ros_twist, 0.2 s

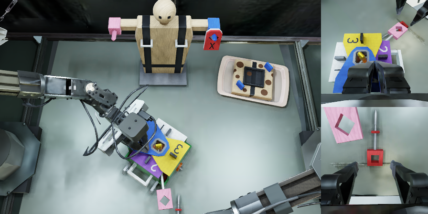R -181 -20 52, 0 0 -100, -4 -100 0, 58. L 13 66 101, -41 -58 -71, -82 58 0, 0. Camera -176 27 808, 40 0 -92, 2 -100 0

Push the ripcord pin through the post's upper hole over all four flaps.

right_twist: {linear: {x: -0.002, y: -0.004, z: -0.025}, angular: {x: 0.00, y: 0.00, z: 0.00}}
right_gripper: {position: 0.058}
left_twist: {linear: {x: 0.000, y: 0.000, z: 0.000}, angular: {x: 0.00, y: 0.00, z: 0.00}}
left_gripper: {position: 0.000}
